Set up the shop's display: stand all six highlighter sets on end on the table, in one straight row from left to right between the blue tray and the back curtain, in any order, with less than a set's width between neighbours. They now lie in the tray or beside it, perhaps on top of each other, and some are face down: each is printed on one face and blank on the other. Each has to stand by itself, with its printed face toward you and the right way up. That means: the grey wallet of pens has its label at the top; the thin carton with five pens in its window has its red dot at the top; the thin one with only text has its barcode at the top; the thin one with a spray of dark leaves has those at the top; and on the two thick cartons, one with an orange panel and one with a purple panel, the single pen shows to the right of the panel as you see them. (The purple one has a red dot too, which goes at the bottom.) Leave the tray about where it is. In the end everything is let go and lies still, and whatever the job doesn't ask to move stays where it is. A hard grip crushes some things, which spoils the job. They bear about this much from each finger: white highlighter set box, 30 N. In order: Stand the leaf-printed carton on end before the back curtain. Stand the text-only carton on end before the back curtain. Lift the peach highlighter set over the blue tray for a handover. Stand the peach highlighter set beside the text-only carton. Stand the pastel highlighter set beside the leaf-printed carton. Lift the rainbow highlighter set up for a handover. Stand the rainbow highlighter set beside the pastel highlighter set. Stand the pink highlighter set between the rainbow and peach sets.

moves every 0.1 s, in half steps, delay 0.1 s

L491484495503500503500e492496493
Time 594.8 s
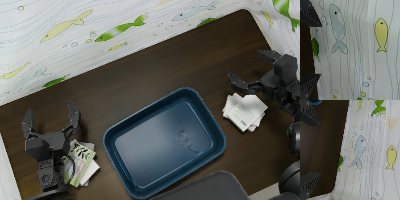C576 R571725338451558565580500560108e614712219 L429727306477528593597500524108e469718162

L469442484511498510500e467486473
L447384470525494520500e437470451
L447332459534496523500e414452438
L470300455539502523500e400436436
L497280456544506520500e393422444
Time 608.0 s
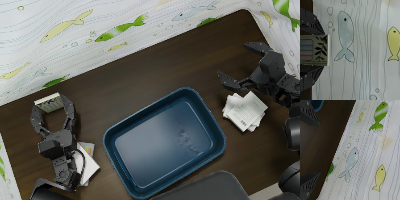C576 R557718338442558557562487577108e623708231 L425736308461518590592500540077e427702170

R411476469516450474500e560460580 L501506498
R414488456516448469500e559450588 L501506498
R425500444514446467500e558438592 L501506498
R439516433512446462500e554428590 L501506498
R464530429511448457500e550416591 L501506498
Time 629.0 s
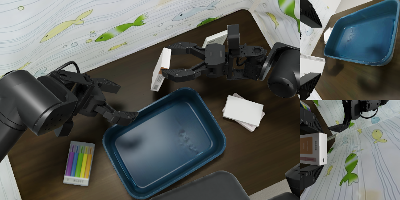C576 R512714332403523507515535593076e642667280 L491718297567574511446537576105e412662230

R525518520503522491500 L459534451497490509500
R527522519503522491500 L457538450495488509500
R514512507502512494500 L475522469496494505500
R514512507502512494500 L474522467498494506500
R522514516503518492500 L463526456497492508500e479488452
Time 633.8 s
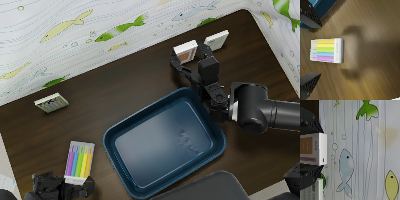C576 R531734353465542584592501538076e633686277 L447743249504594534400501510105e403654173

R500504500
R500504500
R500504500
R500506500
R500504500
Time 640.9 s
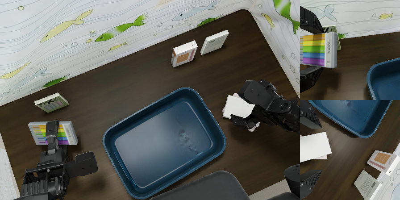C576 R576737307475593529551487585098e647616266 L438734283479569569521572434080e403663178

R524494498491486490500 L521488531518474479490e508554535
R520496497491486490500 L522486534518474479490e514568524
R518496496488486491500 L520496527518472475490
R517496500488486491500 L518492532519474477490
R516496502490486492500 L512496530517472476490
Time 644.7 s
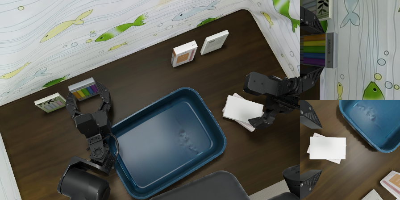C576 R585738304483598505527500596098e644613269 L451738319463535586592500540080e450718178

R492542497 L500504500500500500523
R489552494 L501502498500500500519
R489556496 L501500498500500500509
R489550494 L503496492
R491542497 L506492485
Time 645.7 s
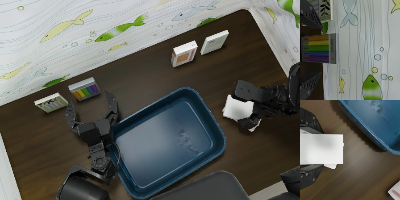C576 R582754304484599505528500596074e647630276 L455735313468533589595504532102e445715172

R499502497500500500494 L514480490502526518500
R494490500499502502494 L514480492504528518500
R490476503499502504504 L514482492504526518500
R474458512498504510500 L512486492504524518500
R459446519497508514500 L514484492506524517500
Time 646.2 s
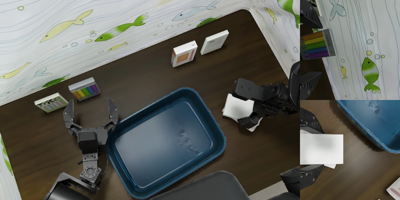C576 R580750305481598504530502595074e647628276 L459730311486526596598519509102e433706168

R467458520498506510500 L508490495504516512500
R463462525500506513500 L507496494503514510500
R453458523496510516500 L510492495504516512500
R445452529498512518500 L507492494503516514500
R463470518500506513500 L505494498504510508500
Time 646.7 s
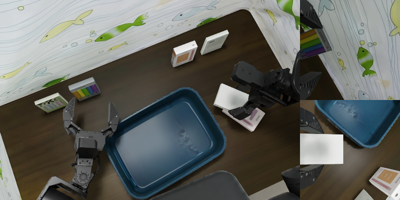C576 R569739310469595502537510592074e647626274 L462727309498521598595530495102e426700167

R462470516497506514500 L503492499505510508500
R449462517493510519500 L508490496506516513500
R442456525494512521500 L506490496506516513500
R441456521492512521500 L508488496508516514500
R438454518492512523500 L510488495507518515500
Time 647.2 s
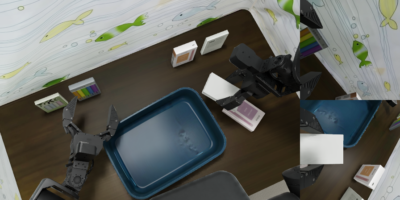C576 R557730314455590501543521588074e647629275 L465725308509516598590540485102e422695168

R445458516493510519500 L508490496508516514500
R446458512492510521500 L506488496510514514500
R441456510489512524500 L508490495510516514500
R452464510491510518500 L508490496508514512500
R449464507491510520500 L505490498510514514500
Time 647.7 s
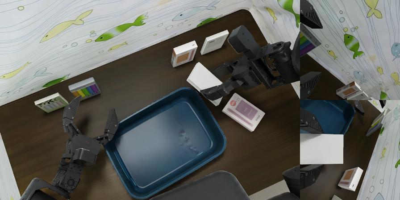C576 R544720317440580499546535581074e648635276 L467722307522510597582552476102e418692169

R440460501487512525500 L510486495513518517500
R455470500491508518500 L505490498508514512500
R456468499491508520500 L505490498510514512500
R442460496485510524500 L510486495515518516500
R461474496489508517500 L503492497511512510500
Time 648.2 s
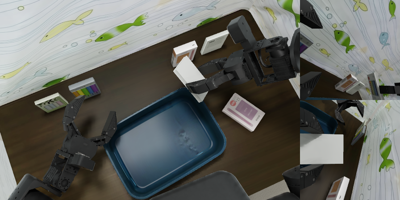C576 R531711316426567497545553572074e648641278 L471718305536503593570566471102e417691171

R456470492489508519500e499518504 L503490497511512510500
R447468483483508524500e499528504 L511484493515518516500
R461476485487504517500 L504488500511510510500
R463476484487504517500 L504490500513510511500
R452468480485508524500 L513484494518518515500
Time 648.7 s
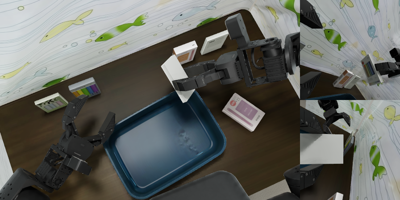C576 R521705315416554496540567563074e647648278 L473716303547497588558576471102e416691174

R451472471483506524500 L508482496522518516500
R460482468482504519500 L508482496524518517500
R465482474485504518500 L510482495524516515500
R471486474488502515500 L510478497525516513500
R475488476489500513500 L510480497525516513500
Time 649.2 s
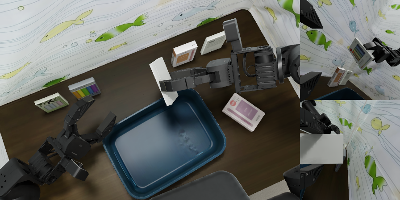C576 R511699310408538494530580552074e647652279 L478711301563488577542589480102e417694181

R479490477490500511500e499528497 L507478498525516513500
R482492480492502510500 L510478497526516512500
R485492484493502508500 L510478497527516512500
R487492484493500506500 L510478497528514510500
R488490487493500506500 L507476498529514508500
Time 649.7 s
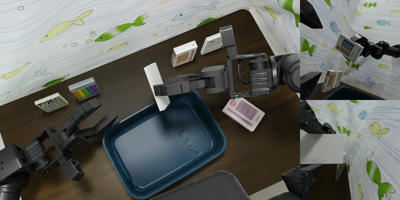C576 R507697306405531493525585546074e646657278 L481707298576479562529596497102e418697190

R488492487495500507500 L508476496529514508500
R490496488495500507500 L506476500525510507500
R493496489 L504482501518506504500
R493496489497500503500 L504486500516506504500
R492494488 L505484498518508504500
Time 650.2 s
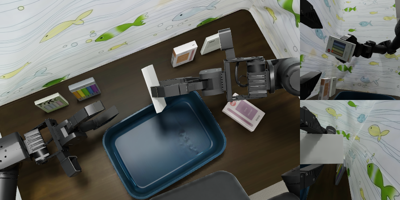C576 R505696304404527493522587543074e646659278 L484704297583474550523596513102e419699198

R492496488496500505500 L505482498518508502500
R493496491496500505500 L503484499516506502500
R495498492 L503486499514506503500
R496496494 L502490501508504501500
R498496495 L499492502
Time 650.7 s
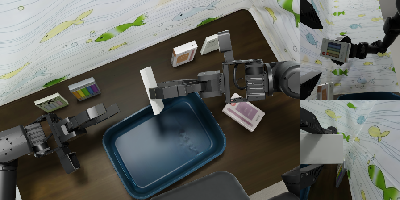C576 R504696303404526492520589542074e646660278 L485701296586470541522595524102e420699202

R498496495
R498496495
R497498497
hold
hold
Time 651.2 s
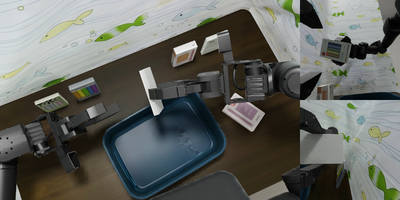C576 R503696303404525492520589542074e645661278 L485701296586470541522595524102e420699202

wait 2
R503500503502494501500 L503496503505496504500
R504500506506490500500 L506494507510494508500
R506498517515484499500 L513492511517490513500
R508496518520478499500 L518488515522486516500
R509492529523476500500 L520482514523486519500
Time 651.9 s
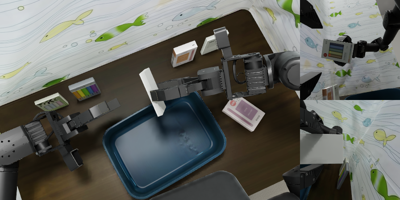C576 R505696303406527482515585551074e642665281 L487699299585472544512593536102e420699199

R509492527525472503500 L520482514525486520500
R507490528524472505500 L522480516527486520500
R507492528522472504500 L522482515524486522500
R506492525522472504500 L522480516526486522500
R506492524521472506500 L522480516526486522500
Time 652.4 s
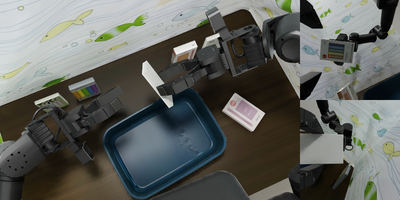C576 R508696308413531462496572569074e633671288 L492695304584478549488582556102e421700195

R506492519521472508500 L522480515524486522500
R504494518521472508500 L522480515524488522500
R503496514518470509500 L522478515526488522500
R503496514518470509500 L522478516526488522500
R503498514517472511500 L524478517522490521500
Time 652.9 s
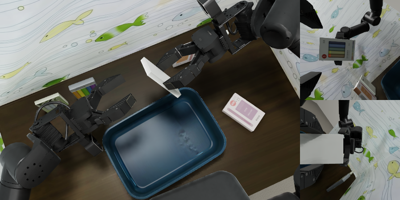C576 R510695311424533445470558576074e625673294 L497690309582484555464562570102e422701194

R503498514516474510500 L527480519520492520500
R502500511511480506500 L528482517518494515500
R500498511509486505500 L528486517512496509500
R502500507505494504500 L524492515505498504500
R500502504 L521492512
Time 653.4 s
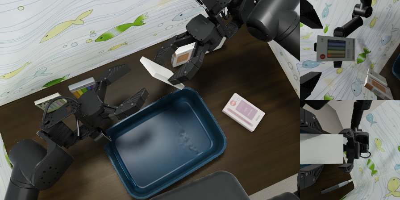C576 R511694313431534436454548575074e619673298 L503687314581487558454548575102e423703197

L517496511
L516500510
L513500511
L512500509
L510500508
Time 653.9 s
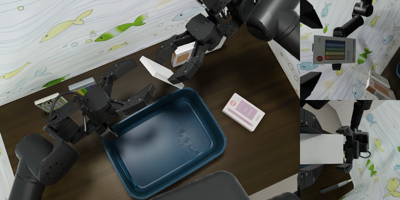C576 R511694313431534436454548575074e619673298 L507686316581487558454548575102e425704201

L510500508
L512500509501500503465
L512500509501500503465
L510500508500500500470
L505502504500500500485
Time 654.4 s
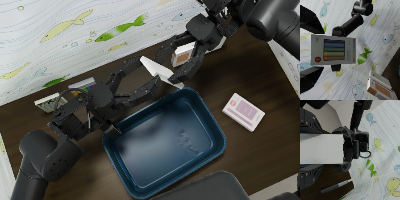C576 R511694314431534436454548575074e619673298 L509685318581487557454547575075e426705203

L502502501500498500493
L502502501500498500493
L502502501500500500493
hold
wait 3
R498498499500500500523
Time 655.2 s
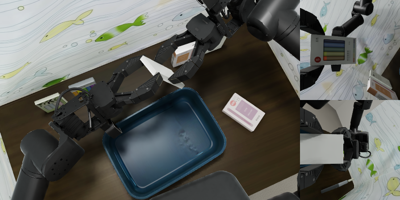C576 R511694314431534436454548575074e619673298 L510685318581487557454547575075e427705204

R498498499500500500523
R501498498500500500519
R500498500500500500508
R506496507 L490506498499496502490
R513494511 L482512496499494502490
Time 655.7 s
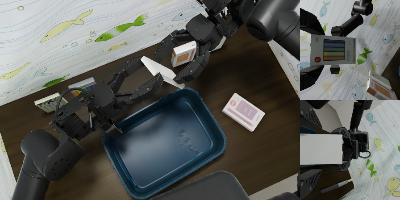C576 R511694313431534435454548574097e620672298 L509686318580488558453547575075e426705202

R533496527501502496500 L471528498496488505490
R552496538502504494500 L464542504495480509490
R562502540505506493500 L469542508497478509490
R566508535505508491500 L478538507495480509490
R569510534504508489500 L479534509495480509490
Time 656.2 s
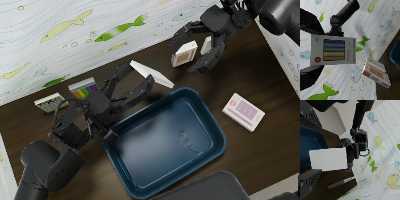C576 R524693320431538438458548577097e625668296 L502696320570496571438546564075e426705196

R547508524503506492500 L487520506498486506490
R548510515503506491500 L489520502496486505490
R562512512504506489500 L483528506495482509490
R574514514505508487500 L483532506494482511490
R550512510503506491500 L490520503497488508490
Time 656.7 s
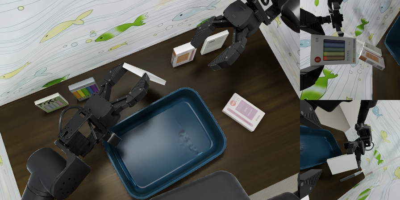C576 R538696325432546443467550580097e633662292 L497703322558504582425543550075e427706192

R551512502506508489500 L490520503497486508490
R563516496507508488500 L483528505495480509490
R572516497505510487500 L488528504493480508490
R566522488505510487500 L488526504494478511490
R566526482506510485500 L486526503493478512490
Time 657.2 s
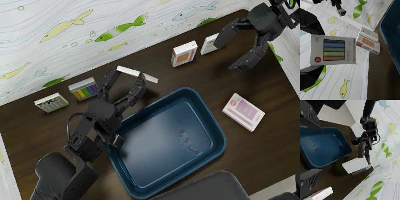C576 R553700324433555451478548585097e643652283 L492710324541513590414538534075e429708191

R563524480506508485500 L491526501493482508490
R560528475505510487500 L490524503495482509490
R559534468505510487500 L487528501491480512490
R559536466504510484500 L491524501492480510490e512508513
R554538464503510486500 L490518503494482511490
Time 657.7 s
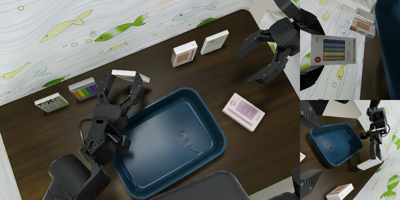C576 R567707318436566461491545589097e650637272 L487717325521523595406530513075e434711193

R552542462503510486500 L492518505494482511490
R552546457503510486500 L489518507492480510490
R532528471501506492500 L497512503495490507490
R529530472501506492500 L494512504495488509490
R533542469506510489500 L485520507491478512490
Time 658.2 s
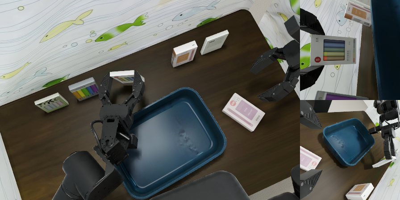C576 R577716311439573468502541591097e652625262 L483722326503530595402522496075e439715198

R535542464504510489500 L493516506492482510490
R532542465505512487500 L491522507491480512490
R533548468508516484500 L483526511490474516490
R530546466508516484500 L491524512489476513490
R526542469507516486500 L491520512490480511490
